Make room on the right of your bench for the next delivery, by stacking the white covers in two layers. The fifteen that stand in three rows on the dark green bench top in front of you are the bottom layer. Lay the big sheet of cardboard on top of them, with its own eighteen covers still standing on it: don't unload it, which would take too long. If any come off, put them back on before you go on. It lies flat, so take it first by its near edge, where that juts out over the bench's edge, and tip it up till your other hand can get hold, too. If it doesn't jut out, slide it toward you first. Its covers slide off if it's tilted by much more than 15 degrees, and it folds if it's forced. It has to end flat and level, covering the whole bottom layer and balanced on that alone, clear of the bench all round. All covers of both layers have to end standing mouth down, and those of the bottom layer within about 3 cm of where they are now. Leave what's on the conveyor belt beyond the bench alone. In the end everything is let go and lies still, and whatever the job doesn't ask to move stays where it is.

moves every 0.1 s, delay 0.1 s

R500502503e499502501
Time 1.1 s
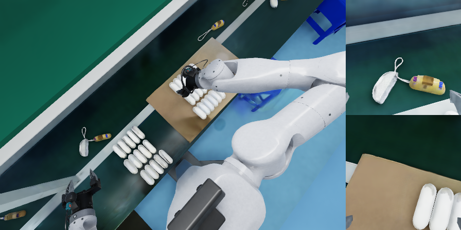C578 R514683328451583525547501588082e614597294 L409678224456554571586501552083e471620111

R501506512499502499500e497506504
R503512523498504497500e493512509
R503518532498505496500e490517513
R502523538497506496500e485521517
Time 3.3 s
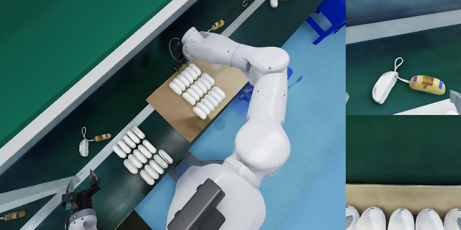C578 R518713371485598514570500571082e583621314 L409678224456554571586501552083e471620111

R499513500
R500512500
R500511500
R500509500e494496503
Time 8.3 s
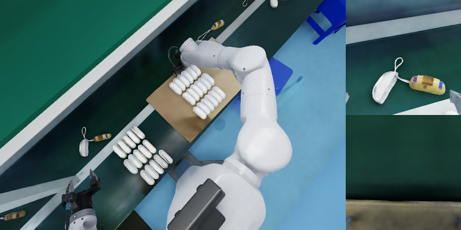C578 R516731373485598514570500571082e570623317 L409678224456554571586501552083e471620111

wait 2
R499499501
R498498501
R496498503
R496498504
R495499505
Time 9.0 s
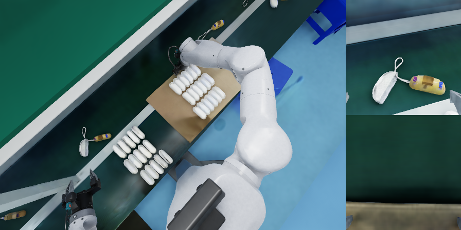C578 R516731373485598514570501571082e569623317 L409678224456554571586501552083e471620111

R496499504
R496499504
R497499503
R497499503
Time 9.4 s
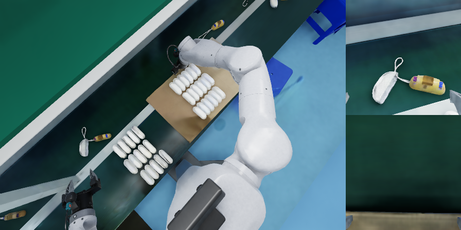C578 R514730375485598514570501571082e567623317 L409678224456554571586501552083e471620111

R497500503
R496500504
R496500503
R497500503e491496501
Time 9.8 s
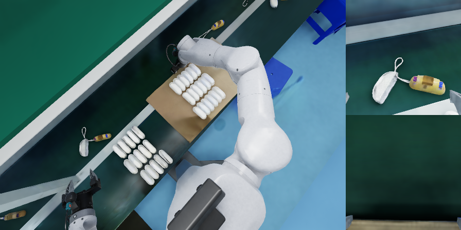C578 R513730376485598514570501571082e566624317 L409678224456554571586501552083e471620111

R498501502e492496501
R497500504
R496501503
R498502502
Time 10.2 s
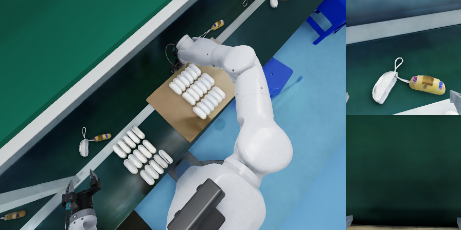C578 R512731377485598514570501571082e563623318 L409678224456554571586501552083e471620111

R499503501
R500502500
hold
hold
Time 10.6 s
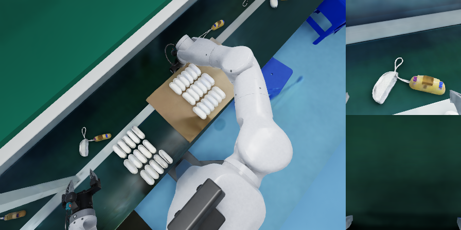C578 R512731377485598514570501571082e562624318 L409678224456554571586501552083e471620111

hold
R501501499
R503501498
R504500497
R504500498
R503500498
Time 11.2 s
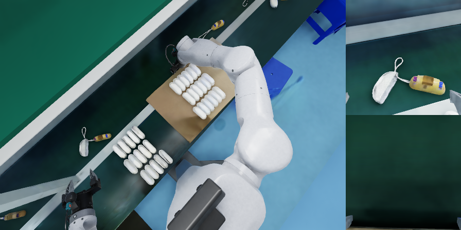C578 R513732376485598514570500571082e563623318 L409678224456554571586501552083e471620111

R504500498
R505500497
R505500496
R505500496
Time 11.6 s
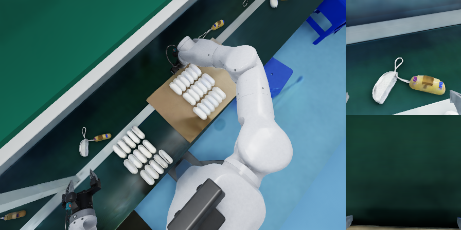C578 R513731375485598515570500571082e565623318 L409678224456554571586501552083e471620111

R504501497
R505501496
R505501496
R506502495
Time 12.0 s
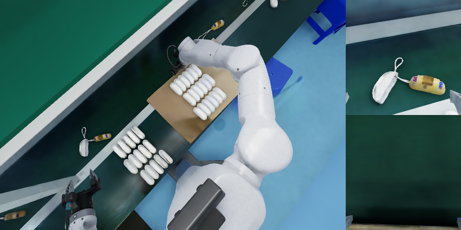C578 R514731375484598515570500571082e566622318 L409678224456554571586501552083e471620111

R506502495
R506502495
R506502496e501495501
R506502495e501495501
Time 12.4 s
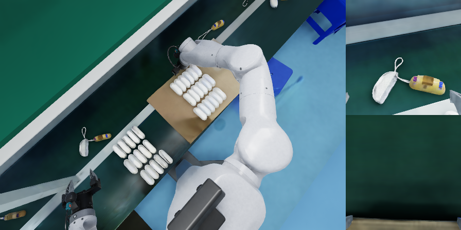C578 R515731374484598515571501571082e568621318 L409678224456554571586501552083e471620111

R507502495
R506502495
R506502496
R506502496
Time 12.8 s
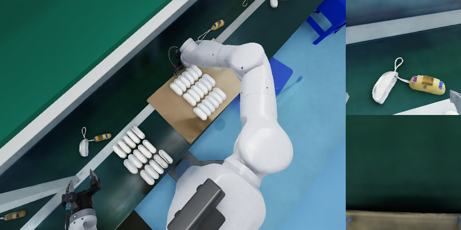C578 R516731373484598515570501571082e569620318 L409678224456554571586501552083e471620111

R506502495
R506502495
R506502495
R506502496
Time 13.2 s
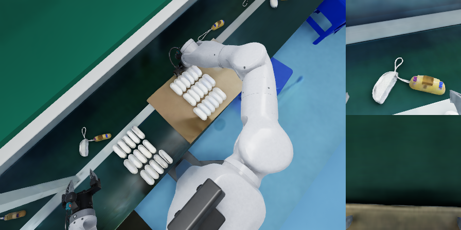C578 R517731372484598515570500571082e570620318 L409678224456554571586501552083e471620111

R506502496
R507502495
R507502495
R507502495
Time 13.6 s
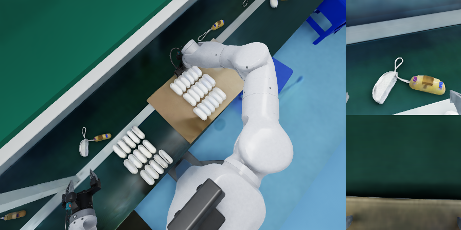C578 R518731371484598515570501571082e572619318 L409678224456554571586501552083e471620111

R506502496
R506502496
R506502496
R507502495
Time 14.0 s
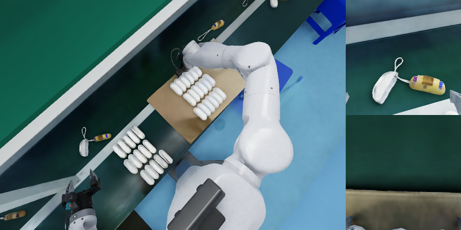C578 R519731370484598515570501571082e573619317 L409678224456554571586501552083e471620111

R507502495
R506502496
R505502497
R504502498
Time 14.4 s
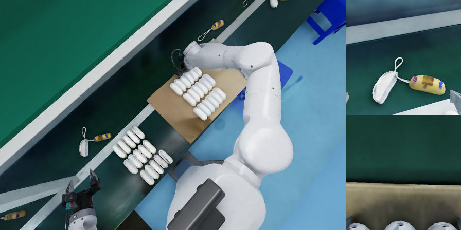C578 R520731369484598515570501571082e574618317 L409678224456554571586501552083e471620111

R504502498
R504502498
R504502498
R503502498
R503502498
R503502498
R500500500499500498500
R497497502499501497500
R492497507
R487497511
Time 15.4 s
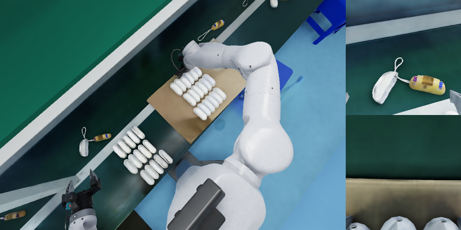C578 R521731369487598513571499570082e573619318 L409678224456554571586501552083e471620111

R487498510
R487499509
R487499510
R487499510
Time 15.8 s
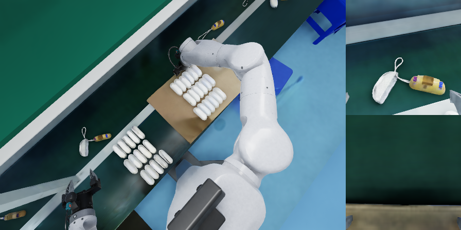C578 R517731373487598514571499570082e568620318 L409678224456554571586501552083e471620111

R489500507
R491501505
R494503503
R497505502
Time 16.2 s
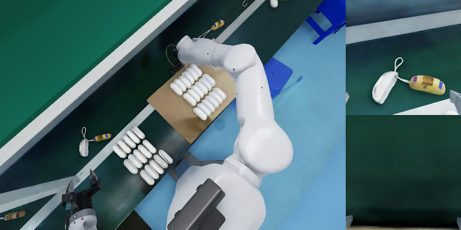C578 R514731375487598514571499570082e563622318 L409678224456554571586501552083e471620111

R499504500
R499502499
R502500497
R505499494
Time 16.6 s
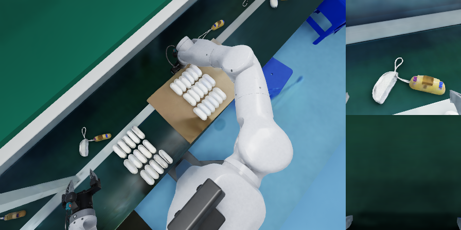C578 R514732375487598514571499571082e563622318 L409678224456554571586501552083e471620111

R507499492
R507500492e508492501
R507501493e505493501
R508501493
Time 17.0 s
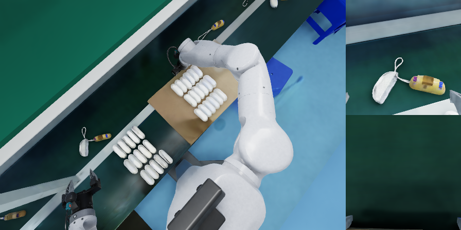C578 R516732373486598515571499570082e566620318 L409678224456554571586501552083e471620111

R508501494
R508501494
R506501495
R506502495
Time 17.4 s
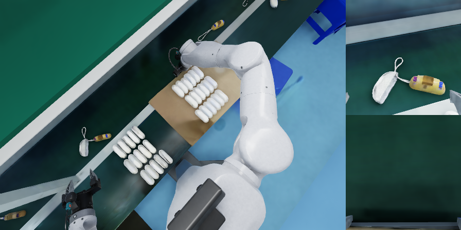C578 R517732371486598515571500570082e568619318 L409678224456554571586501552083e471620111

R506502495
R507502495
R507503495
R506503496
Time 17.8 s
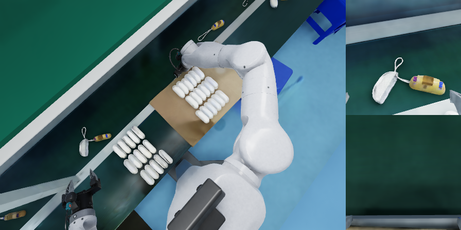C578 R518732370486598515571500570082e570618318 L409678224456554571586501552083e471620111

R507503495
R507503494
R507503494
R507503494
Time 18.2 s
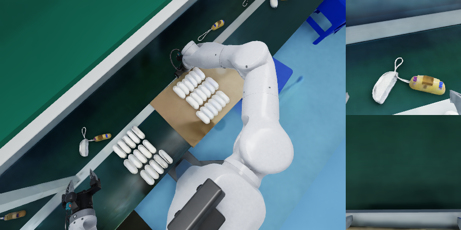C578 R519732369486598515571500570082e571618318 L409678224456554571586501552083e471620111

R508503494
R508503494
R508504494
R508504494
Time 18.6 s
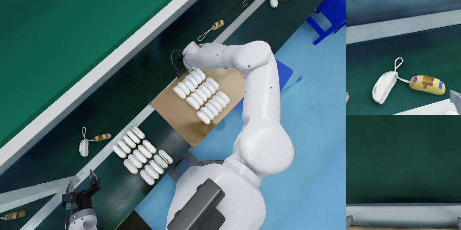C578 R520732369486598515571500570082e573618318 L409678224456554571586501552083e471620111

R508504494
R508504494
R506504495
R506504496
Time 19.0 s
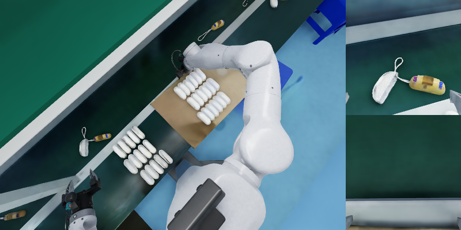C578 R521732368485598515571500570082e574617318 L409678224456554571586501552083e471620111

R506504496
R505503496
R505503496
R505504496
R505504497
R502495500
R498487503
R496467504501500502500
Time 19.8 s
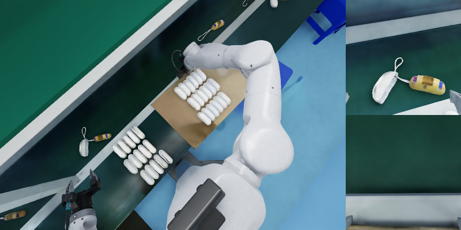C578 R522731367487598514571499570082e575616317 L409678224456554571586501552083e471620111

R496450504503500504500
R503442502508500509500
R508440500513500514500
R518445493513501516500
